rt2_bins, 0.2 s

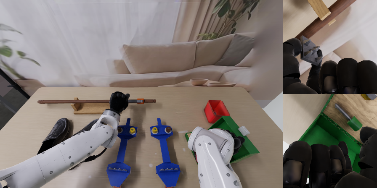R 363 -343 78, 19 4 -98, -20 98 0, 32, tips -15 -128 203, 5 -170 205, -4 -124 120, -5 -129 104, 21 -117 96. L 604 91 110, 55 -26 -79, 82 0 57, 30, tips -19 137 204, 3 170 193, -4 128 108, 4 136 94, 15 128 80. Camera 161 -10 622, 70 1 -72, 0 -100 -1

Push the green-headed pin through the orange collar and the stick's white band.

0 130 128 122 128 128 127 165 128 128 128 128 128 128 128 128 128 128 128 128 128 128 128 128 128 128 128 128 128 196 128 128 128 128 128 128 128 128 128 128 128 128 128 128 128
